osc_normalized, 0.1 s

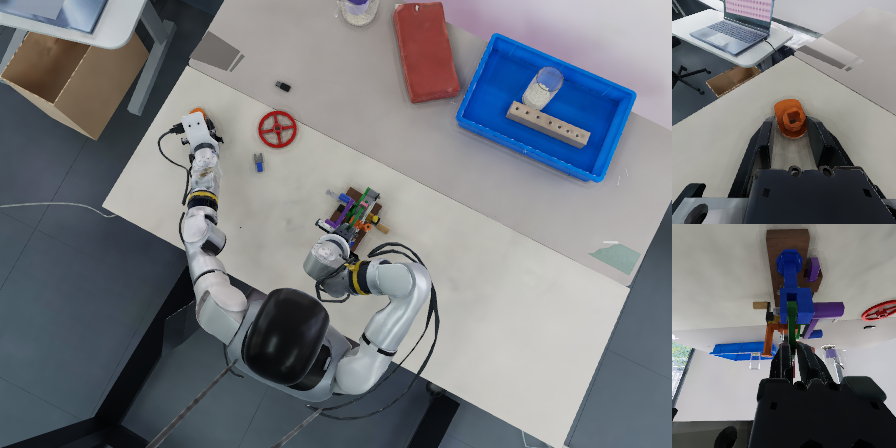R 264 -7 151, 61 -8 -79, 15 99 1, 7. L 380 431 24, 64 57 -52, 66 -75 -1, 33. Camera 49 -72 1468, 16 7 -98, 40 -91 0

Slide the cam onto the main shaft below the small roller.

[0.000, 0.000, 0.000, 0.000, 0.000, 0.000, 1.00, 0.002, -0.002, 0.000, 0.005, 0.000, -0.010, 1.00]
